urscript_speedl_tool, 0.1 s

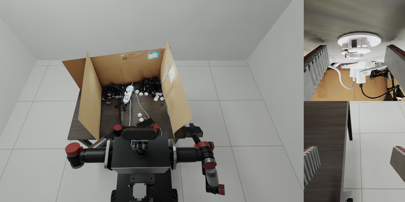R 341 1253 480, -5 63 77, 100 3 3, 70. L -66 1305 549, -36 58 73, -90 -1 -44, 55. Camera 1324, 2 87 49, 100 -2 0

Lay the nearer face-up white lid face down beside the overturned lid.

speedl(in_tool([0.000, 0.000, 0.000, 0.00, 0.00, 0.00]), a=5) # right
rq_move(0) # right
speedl(in_tool([0.000, 0.000, 0.000, 0.00, 0.00, 0.00]), a=5) # left
rq_move(54) # left
